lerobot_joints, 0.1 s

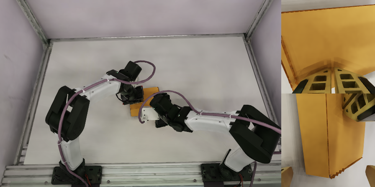R joints 53 91 44 -4 19 -53, 273 -36 61, 62 27 -74, 76 4 65, 89. L joints -33 108 74 -40 14 -39, 313 46 53, 8 -35 -93, 4 -94 35, 0. Camera -141 21 943, 49 2 -87, -1 -100 -3
{"right_j1.pos": 53.1, "right_j2.pos": 91.5, "right_j3.pos": 43.8, "right_j4.pos": -4.0, "right_j5.pos": 19.3, "right_j6.pos": -53.0, "right_grip.pos": 95, "left_j1.pos": -33.4, "left_j2.pos": 108.4, "left_j3.pos": 74.4, "left_j4.pos": -40.1, "left_j5.pos": 13.8, "left_j6.pos": -38.8, "left_grip.pos": 0}

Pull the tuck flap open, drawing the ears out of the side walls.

{"right_j1.pos": 51.8, "right_j2.pos": 92.6, "right_j3.pos": 42.1, "right_j4.pos": 1.0, "right_j5.pos": 16.6, "right_j6.pos": -55.9, "right_grip.pos": 94, "left_j1.pos": -33.5, "left_j2.pos": 109.7, "left_j3.pos": 74.6, "left_j4.pos": -40.9, "left_j5.pos": 15.2, "left_j6.pos": -37.9, "left_grip.pos": 0}
